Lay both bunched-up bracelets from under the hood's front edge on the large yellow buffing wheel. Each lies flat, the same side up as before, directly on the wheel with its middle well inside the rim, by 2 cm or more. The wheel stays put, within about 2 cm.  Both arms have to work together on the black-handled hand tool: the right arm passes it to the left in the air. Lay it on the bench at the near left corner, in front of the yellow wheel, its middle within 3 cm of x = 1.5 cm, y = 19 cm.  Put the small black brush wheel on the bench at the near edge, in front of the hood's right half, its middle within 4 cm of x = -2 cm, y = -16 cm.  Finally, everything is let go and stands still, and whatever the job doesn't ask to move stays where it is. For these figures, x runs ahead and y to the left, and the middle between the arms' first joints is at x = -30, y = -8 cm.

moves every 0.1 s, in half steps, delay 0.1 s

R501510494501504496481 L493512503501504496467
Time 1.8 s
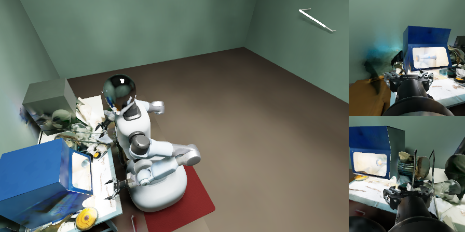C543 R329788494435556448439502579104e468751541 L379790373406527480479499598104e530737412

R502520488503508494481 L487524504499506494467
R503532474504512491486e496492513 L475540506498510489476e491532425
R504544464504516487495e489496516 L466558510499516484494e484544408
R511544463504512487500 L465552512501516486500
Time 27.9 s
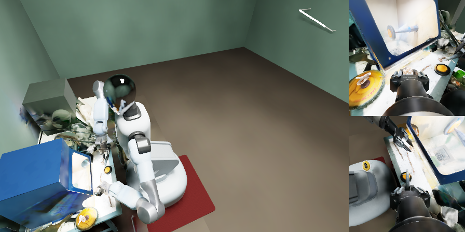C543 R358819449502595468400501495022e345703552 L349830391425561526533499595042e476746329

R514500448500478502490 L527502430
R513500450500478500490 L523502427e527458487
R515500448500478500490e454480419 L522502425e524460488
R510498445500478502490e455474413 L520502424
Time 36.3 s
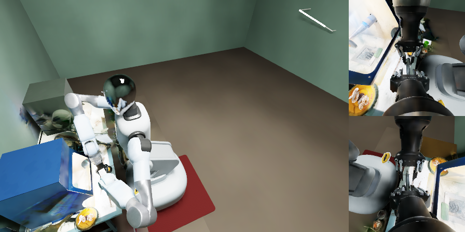C543 R371818409520594474421500439022e327682485 L374818406469585542580499561026e466730318

L500500500500500500475
L500500500500500500482
L500500500500500500482
L500500500500500500482
L500500500
L500500500
L500500500
hold
R500502500500500500524
R500502500500500500524
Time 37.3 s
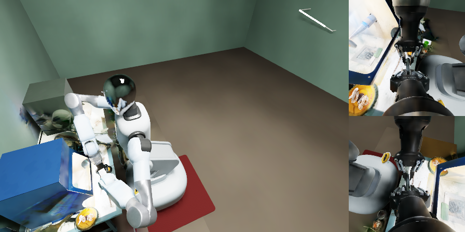C543 R371818409520594474421500439024e327682485 L374818406469585542580499561019e466730318

R500500500500500500520
R500500500500500500507
hold
hold
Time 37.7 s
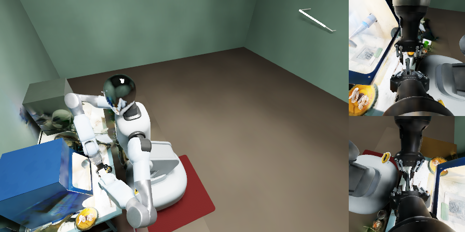C543 R371818409520594474421500439044e327682485 L374818406469585542579499561019e466730318

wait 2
R500498500 L508500489
R500496500 L516500479
R497490504 L527504460500492500490
R495484503 L535506451500486500490
R495478505 L530510446500476498490
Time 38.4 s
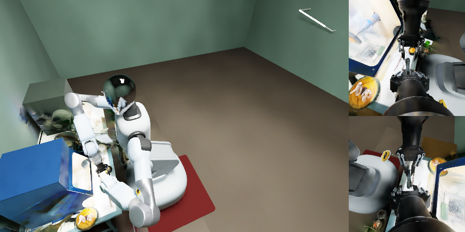C543 R371817409520594474421500439045e327681486 L377818399466585541577500564019e471724318

R497472508 L517512452500468498490
R494470511 L514516454500464500490
R491472515e508466514 L514516458502462500490
R489476525e509464520 L516516456500462498490
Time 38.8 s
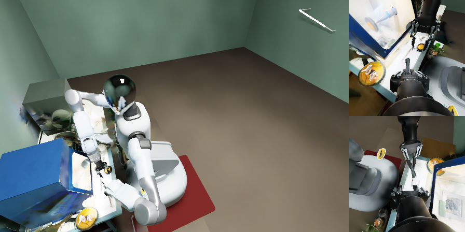C543 R370812411520594474421500439045e328677489 L379820388457585531559500581019e478717318

R487480536 L514516456500462498490
R486484546 L514516458502464498490
R485486552 L514516456502464498490
R484486554 L514518454500462498490
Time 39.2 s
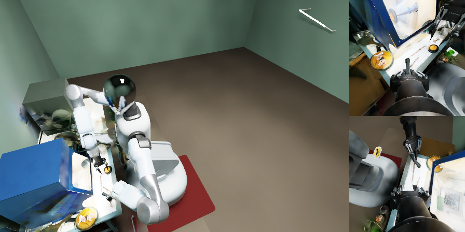C543 R367808418520594474421500439045e329671496 L380823378450585519534499594019e481713318

R484486554 L514518454500462498490
R484486554 L514518456500462498490
R484486556 L514520454500462498490
R484486554 L514528456500466500490
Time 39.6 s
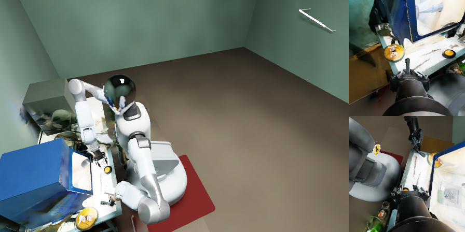C543 R363805430520594474421500438045e332667506 L382826366447585503505499600019e482713318

R485488548 L511532461500472500490
R491492529 L511524475502484498490
R497494518 L506524487502494498490
R498496512 L506528489
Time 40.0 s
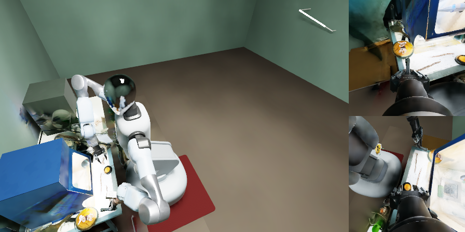C543 R360804438520595474421500439045e335664515 L383831359447585494488499599019e482715319

R498496512 L508530491500498498490
R498496510e503504519 L507524493
R499496508e503504519 L505518497500498500490
R499496506 L503516496
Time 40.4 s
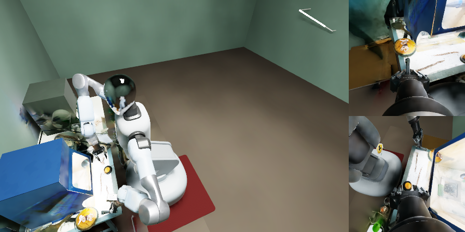C543 R360803440520594474421500439045e335663517 L384835357448585493486499599019e482717319

R499498504 L504514501
R499498504 L504514499
R499498506 L504514503
R499496506 L502516502
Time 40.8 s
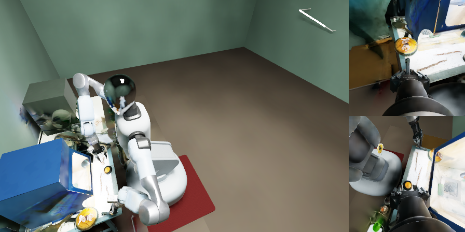C543 R359803441520595474421500439045e336664519 L384838355447585493486500599019e481718319

R500498502 L501512504
R502498500 L504506503
L503502505
L501502504
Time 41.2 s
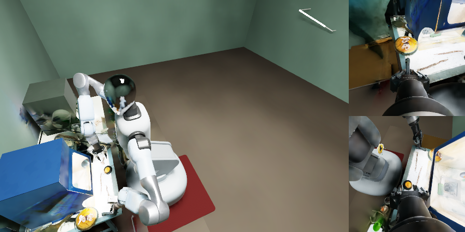C543 R359803441520594474421500439045e336663519 L384839355447585493486499599019e481719319

L501502504
L503502505
L501502504
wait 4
L500500500500500500522
L500500500500500500522
